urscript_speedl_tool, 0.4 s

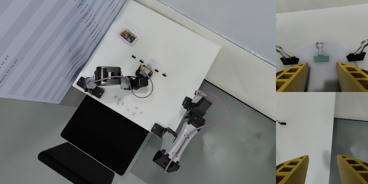R 327 1025 77, 20 87 45, 91 0 -41, 50. L 71 1199 328, 50 37 79, 84 4 -55, 49. Camera 1213, 0 99 13, 100 0 0

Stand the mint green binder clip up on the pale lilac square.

speedl(in_tool([0.000, 0.000, 0.000, 0.00, 0.00, 0.00]), a=5) # right
rq_move(120) # right
speedl(in_tool([0.037, -0.196, -0.132, -0.20, -0.68, 0.19]), a=5) # left
rq_move(121) # left
